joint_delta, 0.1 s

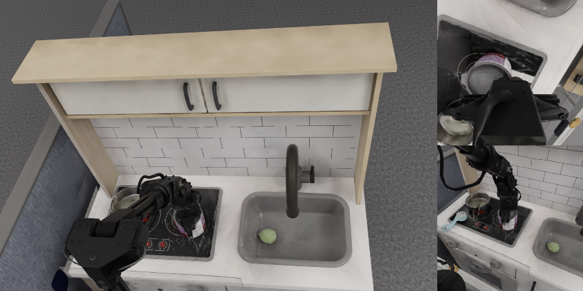R joints 0 3 37 3 47 69, 258 4 64, 3 -1 -100, -93 -36 -2, 5. Camera -194 -255 886, 62 21 -76, 15 -98 -15

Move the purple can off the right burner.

R488477487498548490495
